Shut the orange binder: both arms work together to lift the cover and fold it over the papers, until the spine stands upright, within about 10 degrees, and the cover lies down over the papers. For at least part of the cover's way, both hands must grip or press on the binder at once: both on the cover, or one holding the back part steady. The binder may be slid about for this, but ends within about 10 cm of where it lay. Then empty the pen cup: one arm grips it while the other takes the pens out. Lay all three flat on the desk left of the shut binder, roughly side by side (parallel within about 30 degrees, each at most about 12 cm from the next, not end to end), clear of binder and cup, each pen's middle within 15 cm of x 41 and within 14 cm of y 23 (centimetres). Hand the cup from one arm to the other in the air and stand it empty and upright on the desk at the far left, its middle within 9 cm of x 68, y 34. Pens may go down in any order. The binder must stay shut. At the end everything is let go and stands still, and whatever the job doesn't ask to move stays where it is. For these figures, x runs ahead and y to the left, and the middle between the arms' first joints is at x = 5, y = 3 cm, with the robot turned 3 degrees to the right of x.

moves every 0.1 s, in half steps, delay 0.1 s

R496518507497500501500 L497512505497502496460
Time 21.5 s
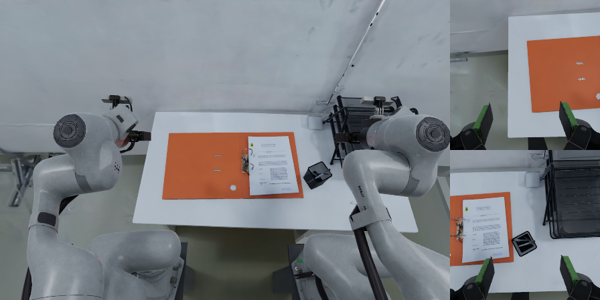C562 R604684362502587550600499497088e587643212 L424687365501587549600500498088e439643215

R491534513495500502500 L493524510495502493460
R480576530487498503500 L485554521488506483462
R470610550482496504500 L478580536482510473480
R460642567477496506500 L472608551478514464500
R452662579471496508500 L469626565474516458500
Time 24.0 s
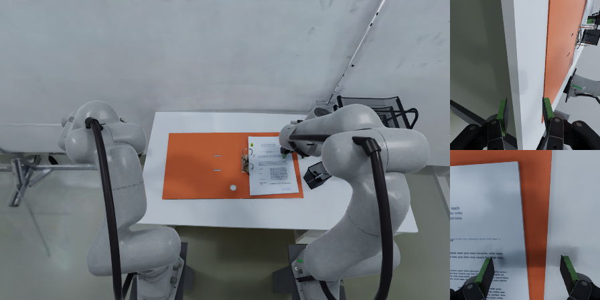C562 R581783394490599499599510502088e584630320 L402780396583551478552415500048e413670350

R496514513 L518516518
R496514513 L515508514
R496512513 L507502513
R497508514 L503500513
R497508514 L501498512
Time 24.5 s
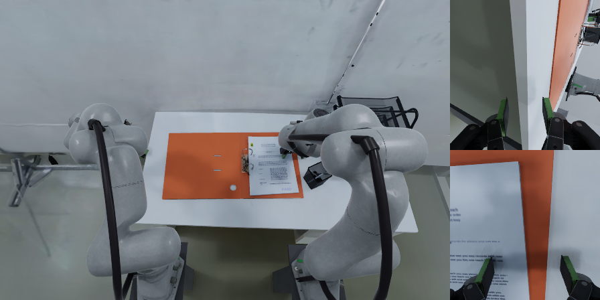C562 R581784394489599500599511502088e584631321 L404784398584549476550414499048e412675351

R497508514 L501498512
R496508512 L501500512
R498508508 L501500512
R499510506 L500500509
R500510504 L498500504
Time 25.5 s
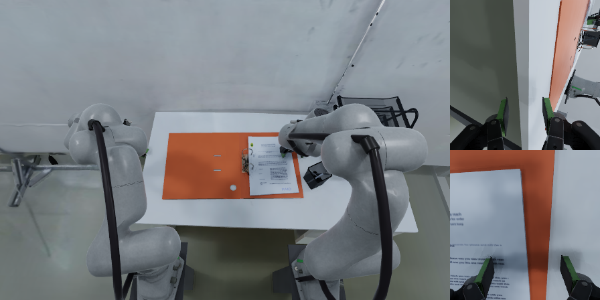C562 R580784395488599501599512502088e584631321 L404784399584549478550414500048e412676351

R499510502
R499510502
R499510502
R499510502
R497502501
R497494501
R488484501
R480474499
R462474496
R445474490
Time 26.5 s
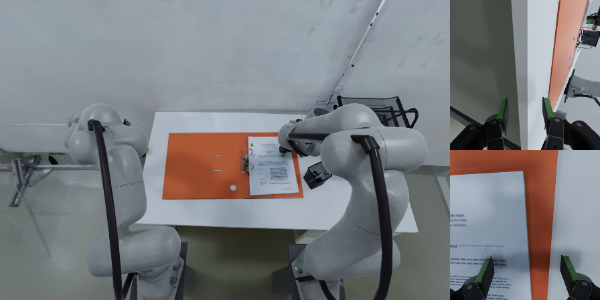C562 R579784396488599501599512503088e584631321 L404784399585548478550413500048e412676351

R425476485
R411476480
R405478475
R403478471
R404478468
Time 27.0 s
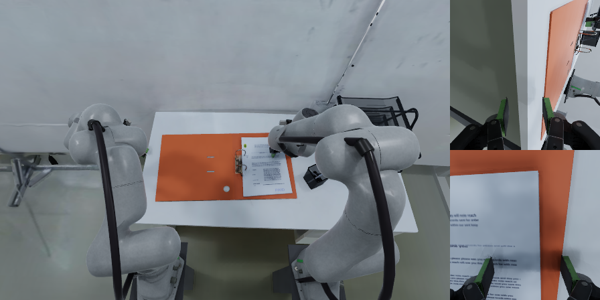C562 R566783395487599501599513504088e580631321 L404784399585548478550413500048e412676351

R408478465
R412478462
R414478457
R417480452
R421480452
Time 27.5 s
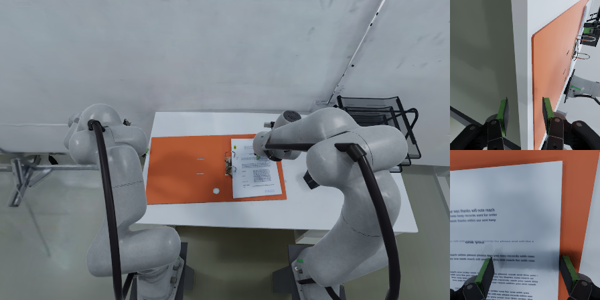C562 R548783391486599500599513504088e574631319 L404784399585548478550413500048e412676351

R437482455
R451480460
R474490467
R490500475
R501508480
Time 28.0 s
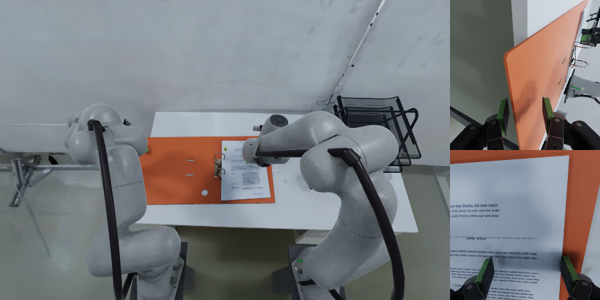C562 R537783387486599500599514504088e570631317 L404784399585548478550413500048e412676351

R504516479
R504516479
R504516479
R504516479
R504516479
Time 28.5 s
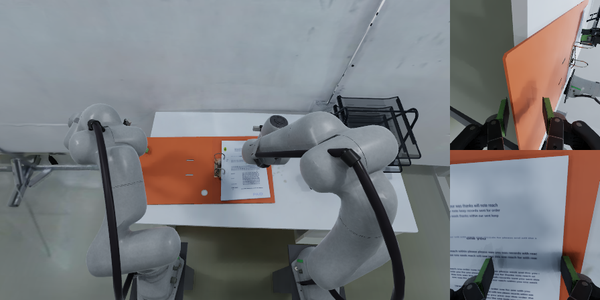C562 R537783387486599501599514503088e570631317 L404784399585548478550413500048e412675351

R504516479
R504516479
R504516479
R504516479
R504516479 L503494495
R504516479 L503486490
R504516479 L505470476500498500500
R504516479 L508452462
R504516479 L512432454
R504516479 L518414451503498499500
R504516479 L522402457504500497500
R504516479 L528398462
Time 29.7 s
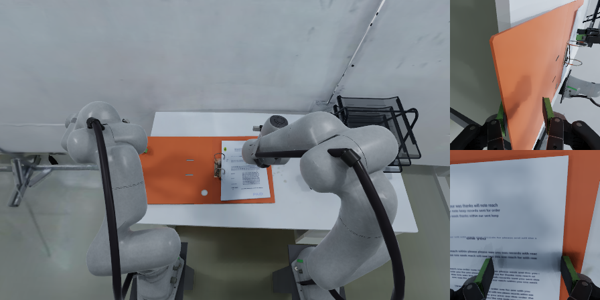C562 R537783387486599501599514503088e570631317 L405778396585548479549413503048e414669349

R504516479 L531396469503502495500
R504516479 L534396472
R504512479 L535398475
R505508480 L534398477
R510480480 L533406479497502505460
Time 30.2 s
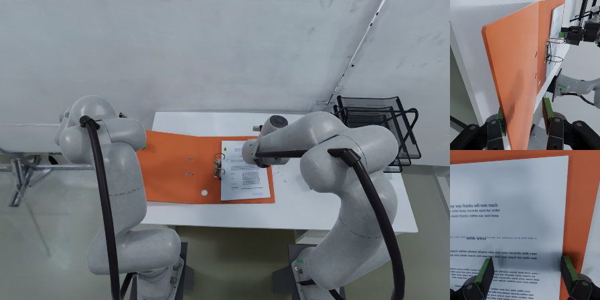C562 R537783387486599501599514503088e570631317 L409762394587546480547412501048e417657345

R514450480 L533414479498502513460
R512404477 L536422482499502520460
R510356471503502495500 L538432483498502526471
R489320459507502495460 L550434489499500533488
R472304441514504494460 L560432492500500536495
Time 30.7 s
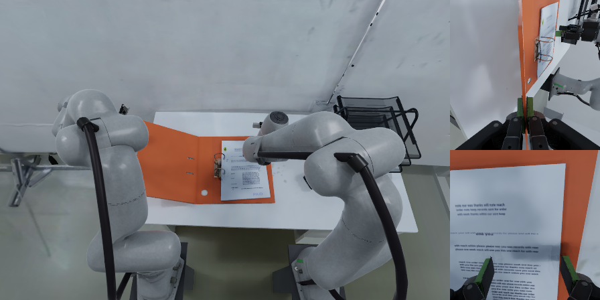C562 R536775388487599502599513504087e572627312 L415749395583552478553415501005e423645338

R454306423519504494460 L572428494501500538500
R444316411521506493468 L581426496503498539500
R442326410521506493484 L592426495503498542500
R442332415522506491491 L601428495503498544496
R446336421524506492500 L610428495503498547496
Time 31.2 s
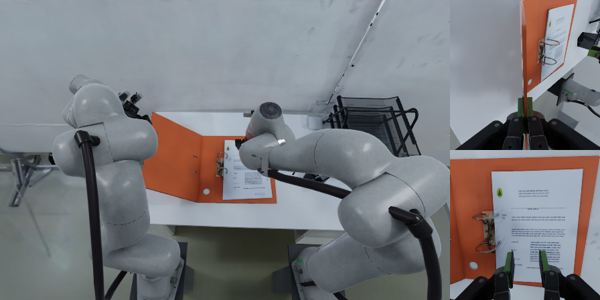C562 R522743381488598514599511505036e581617287 L428737397568570477572430502004e434631324

R447338427524508492500 L616430496503498548496
R449340432527508491500 L620432498503498548496
R449340436527508491500 L622434498504500549496
R446362448522508491500 L620442498504500549496
R444386456520510492500 L617450498505500552496
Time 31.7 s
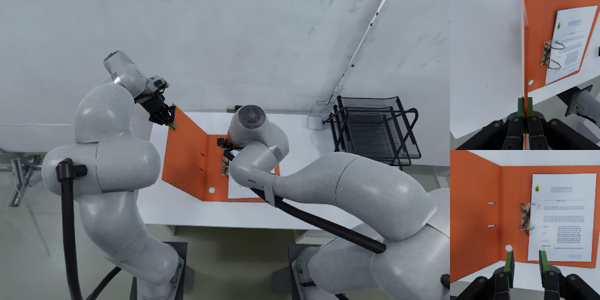C562 R506715369490595528599509505036e587615268 L451726399543587476590456502004e439621307

R441428470513510491500 L614458497505500552496
R437462479508508493500 L612464500504500554496
R435484487505508494500 L606470504504500554496
R433496495504508493500 L603474509505500552496
R446500500504508493500 L579478513505502543496
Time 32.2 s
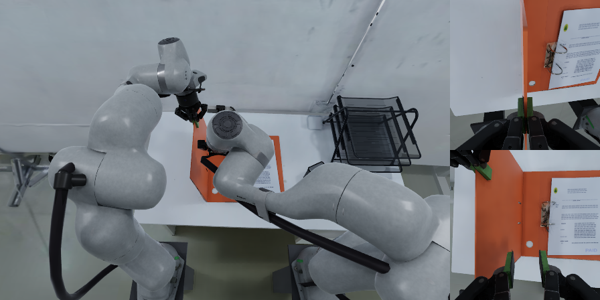C562 R491704362490593534599509505036e586616265 L474720397513596476599488503004e444620302

R460498504504508493500 L557482520503502535496
R483494507504508493500 L526486524503502521496
R500490509504508493500 L503488526502502514496
R512486508505508494500 L492488525504500509496
R517484506506508492500 L487486521503500508496
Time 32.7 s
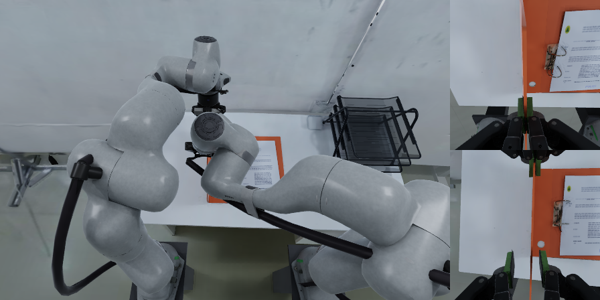C562 R482706362490594533599509505036e581615271 L485719397498597476600503502004e450621303

R520484505506508492500 L487486521504500506496
R520486505506508492500 L487486521504500506496
R514486503504508496500 L488488519504500506496
R511490501504506497500 L492490516
R507492499 L497494510
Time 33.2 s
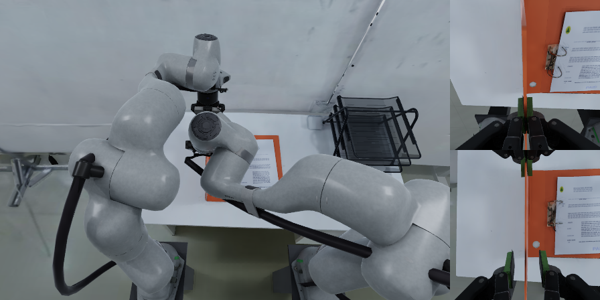C562 R484705362494594535600506503036e581615271 L483718399496597476600505502004e451621304

R507496499 L503498504
R505496498 L503502499
R505498498 L504502497
R505498498
R505498498
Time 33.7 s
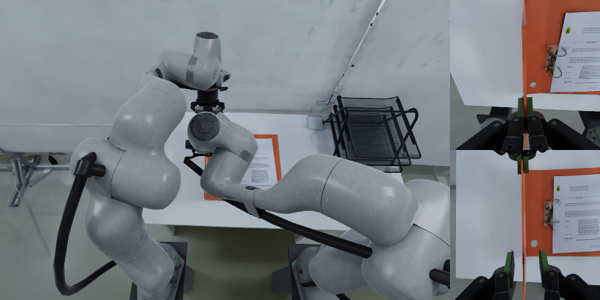C562 R484704363494593535600505501036e581615271 L483717400494597477600506502004e451622305

R504500497
R504502497
R504504497
R503504499
R503504499
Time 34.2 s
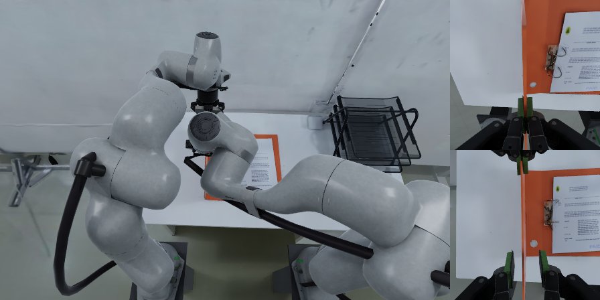C562 R484704362495593536600505501036e582615270 L483717400494597477600506502004e451622305

hold
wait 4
R496516500
R493532501
R488562501500502500500
R483586503501504503500 L501502498501502498496
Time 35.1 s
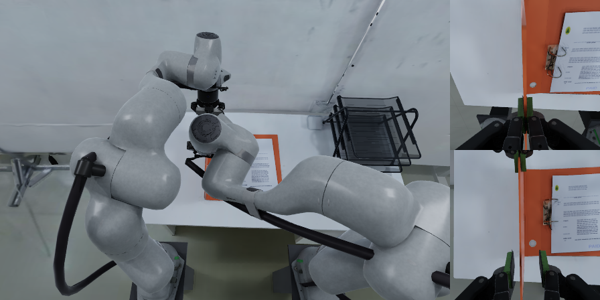C562 R486706362495593536600505501036e582615270 L483717399494597477600506502004e451622305

R479586503
R474576503499504502500 L500500500501504498496
R477550506
R478528509
R481514511499502502464 L500496500501506498496
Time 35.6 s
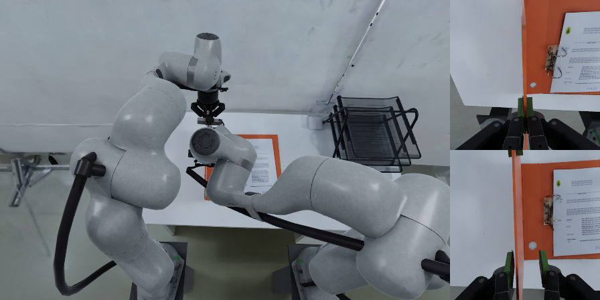C562 R485717361496593536600504500036e579616274 L483718399494597477600506502004e451622305

R482508509499502502464 L500496500500506500496
R497508510499502511466 L514498498501506507496
R517510511498502517483 L528500498499504515496
R548514511497502528500 L549502500500502527496
R574514508499502538500 L575504497498500539496
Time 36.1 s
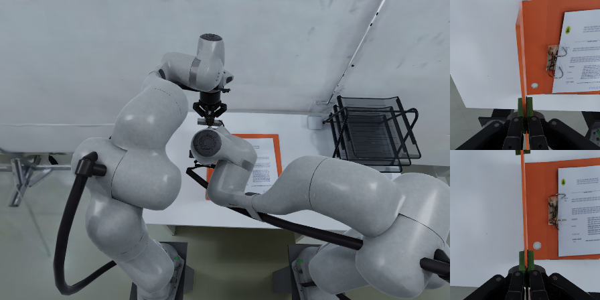C562 R484718361492593536600509499004e580616273 L485719400492597478600508498004e453622305

R597512506499500542500 L594504496498498548496
R607508505503500544497 L602500493496496552496
R608506503503500544497 L600498492495494554496
R605502501503500544497 L597496490494492553496
R593502502503500539497 L583496490495492549496
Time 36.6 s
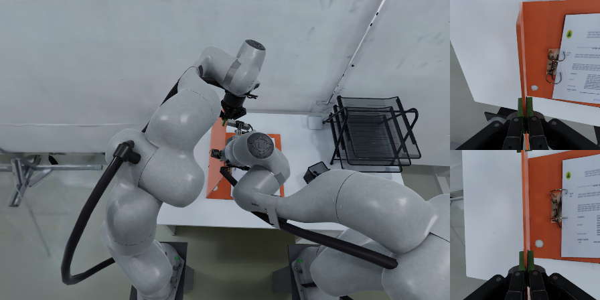C562 R499721362469588535594534498004e592616265 L501721400469593481595531496004e465629311

R581504503503500535497 L572498491495492545496
R566506502500498531497 L560486492496492530540
R556506504495496529497 L551472492496492516540
R552508504487490529514 L542446492496492494540
R545508500480484530511 L541430498499490475531
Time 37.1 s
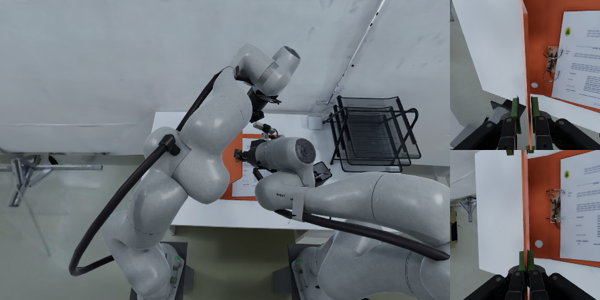C562 R513723362452581534586552498004e610618267 L514721399454586479589546496025e477639318

R554516505478482538511 L509450491499478457496
R561522508479480546500 L473474482498468445485
R567526518481480551500 L436506472497458438482
R568528525483482552500 L409528459497450436500
R557528542488486541500e594568549 L395540445496446433500
